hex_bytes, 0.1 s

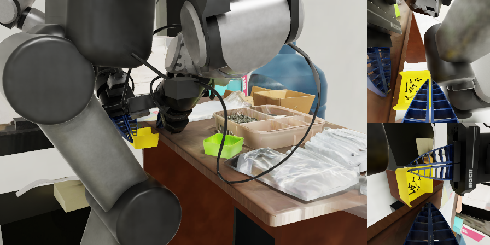R -58 257 932, -32 62 72, -26 -79 56, 0. L -127 284 899, 38 64 -67, -91 11 -41, 2. Camera 267, 0 26 96, 100 0 0

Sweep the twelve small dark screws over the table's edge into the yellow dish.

83F8028027FD7FB806FFF800800800800800800FFF
